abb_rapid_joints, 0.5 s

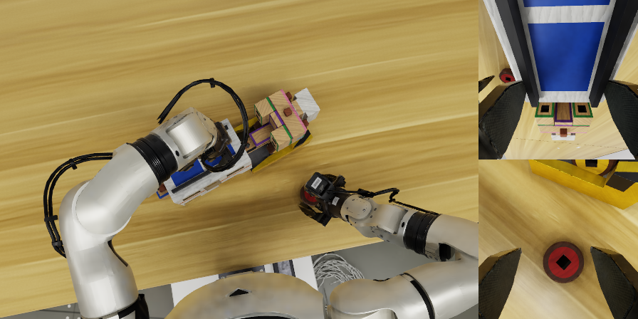R joints -25 -82 79 -24 62 9 -9, 196 -174 66, 42 35 -84, 67 -74 2, 62. L joints -102 22 -105 20 88 -54 23, 299 -11 172, 7 -23 -97, 95 32 0, 64. Camera 126 -11 894, 19 -4 -98, -18 -98 0
T_ROB_R: MoveAbsJ [-24.7,-82.1,79.3,-24.2,61.8,9.2,-8.8], vmax, fine, tool0;
T_ROB_R: g_MoveTo 61.7;
T_ROB_L: MoveAbsJ [-101.8,22.4,-105.0,20.3,88.2,-53.9,23.0], vmax, fine, tool0;
T_ROB_L: g_MoveTo 63.9;

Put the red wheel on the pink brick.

T_ROB_R: MoveAbsJ [-26.6,-84.6,78.8,-23.2,64.0,12.0,-4.5], vmax, fine, tool0;
T_ROB_R: g_MoveTo 63.0;
T_ROB_L: g_MoveTo 22.9;
